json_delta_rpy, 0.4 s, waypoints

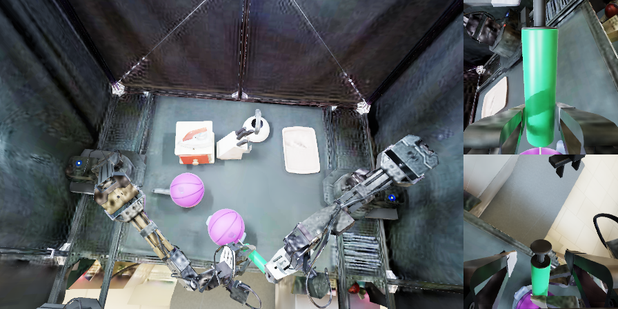R -313 -147 234, -47 18 -86, -49 76 42, 56. L -263 -78 156, 41 -78 -47, -68 7 -73, 24. Camera -296 0 1042, 39 1 -92, 8 -100 2

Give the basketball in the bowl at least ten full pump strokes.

{"right": {"position": {"x": -14.5, "y": 7.3, "z": -29.3}, "rotation": {"roll": -1.0, "pitch": -0.3, "yaw": -0.1}}, "left": {"position": {"x": 0.2, "y": 0.2, "z": 0.3}, "grip": 0.00}}
